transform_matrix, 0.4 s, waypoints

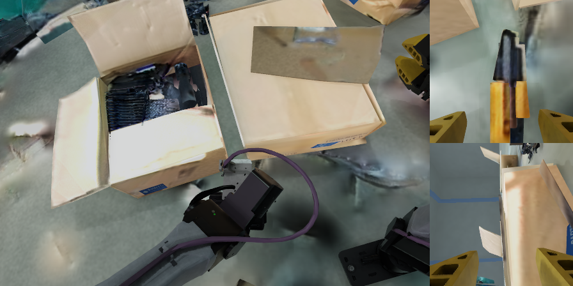R 347 -383 159, 91 40 -4, -2 -5 -100, 46. L 183 29 58, 44 -9 -89, -30 -95 -5, 58. Camera 12 -3 720, 44 6 -90, -25 -95 -19
right matrix: 0.404 -0.023 0.914 0.347 -0.914 -0.045 0.403 -0.383 0.032 -0.999 -0.039 0.159; gripper: 0.046
left matrix: 0.845 -0.301 0.441 0.183 -0.292 -0.952 -0.091 0.029 0.448 -0.052 -0.893 0.058; gripper: 0.058

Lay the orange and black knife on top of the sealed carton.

right matrix: 0.404 -0.024 0.915 0.347 -0.914 -0.046 0.402 -0.383 0.032 -0.999 -0.040 0.159
left matrix: 0.854 -0.329 0.403 0.195 -0.303 -0.944 -0.130 0.017 0.423 -0.011 -0.906 0.025
